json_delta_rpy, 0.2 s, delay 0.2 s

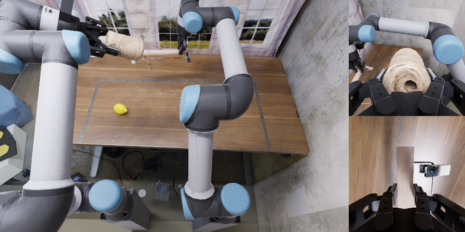R 717 -26 317, -2 12 -99, -98 -18 0, 27. L 370 182 637, 15 -86 -49, -98 -17 0, 64. Camera -152 -6 1080, 52 0 -86, 2 -100 1

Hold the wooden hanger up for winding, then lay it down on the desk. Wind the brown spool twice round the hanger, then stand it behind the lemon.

{"right": {"grip": 0.00}, "left": {"position": {"x": 31.0, "y": 2.6, "z": -34.1}, "grip": 0.29}}
